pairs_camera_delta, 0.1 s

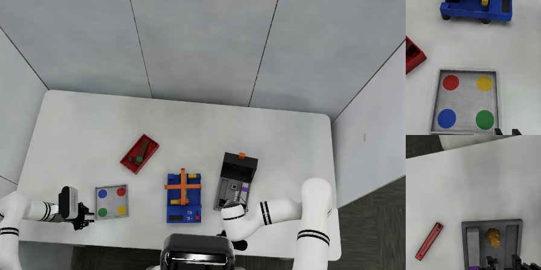R 101 236 1223, 6 6 100, -98 -20 7, 30. L -397 291 1239, 41 29 87, 11 92 -36, 19. Camera 1323, 0 -37 -93

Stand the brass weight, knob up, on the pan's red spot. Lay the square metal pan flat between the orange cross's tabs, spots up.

R: position x=+0 y=+0 z=+0 rotation rx=+0.0 ry=+0.0 rz=+0.1 | L: position x=+2 y=-1 z=+2 rotation rx=+0.1 ry=+0.1 rz=+0.0 grip=-1
